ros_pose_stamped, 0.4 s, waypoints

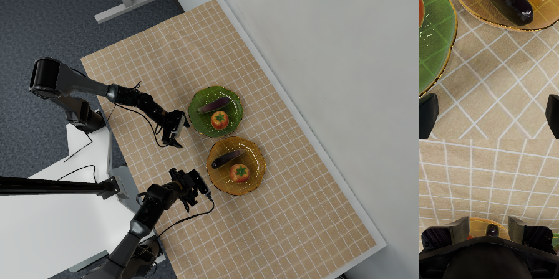R 264 -153 123, 35 5 -94, -12 99 1, 55. L 319 32 95, 30 -57 -76, -67 -70 25, 95. Camera 312 -214 942, 11 21 -97, 88 -47 0
right_pose: {position: {x: 0.2638, y: -0.1525, z: 0.1230}, orientation: {x: -0.057, y: 0.982, z: 0.013, w: 0.178}}
right_gripper: {position: 0.0554}
left_pose: {position: {x: 0.3187, y: 0.0323, z: 0.0947}, orientation: {x: 0.886, y: -0.311, z: 0.253, w: 0.231}}
left_gripper: {position: 0.0946}

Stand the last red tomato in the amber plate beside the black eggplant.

finished: true
